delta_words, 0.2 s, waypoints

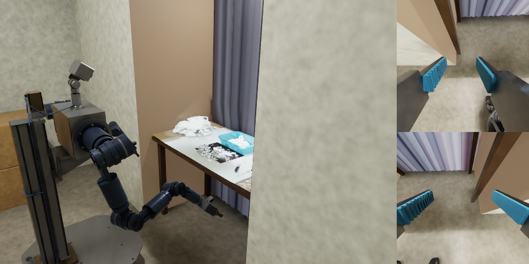R 91 965 1384, 59 70 41, 57 0 -82, 92. L -465 925 2050, 40 85 33, 59 4 -81, 45. Base. Camera 851, 0 34 94, 100 0 0

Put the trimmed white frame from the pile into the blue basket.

R left 14 near 10 tipaway 0 L left 5 up 47 near 3 tipnear 5 cw 1 tipleft 7 close 1 B500500500
